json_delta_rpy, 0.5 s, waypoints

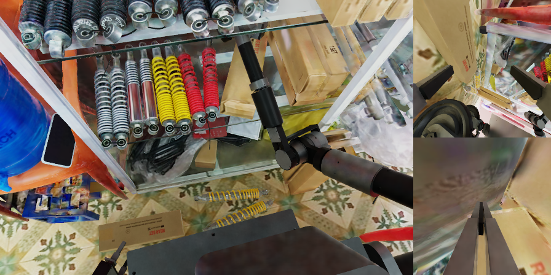R 806 -280 576, 68 -51 -52, -60 -80 0, 0. L 234 308 150, 77 -52 -38, 43 -2 90, 82. Camera 93 44 1210, 44 -11 -89, -24 -97 0

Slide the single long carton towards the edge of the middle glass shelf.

{"right": {"position": {"x": 22.3, "y": -14.4, "z": -9.7}, "rotation": {"roll": 2.4, "pitch": 3.0, "yaw": -0.6}}, "left": {"position": {"x": 0.0, "y": -0.1, "z": 0.1}}}
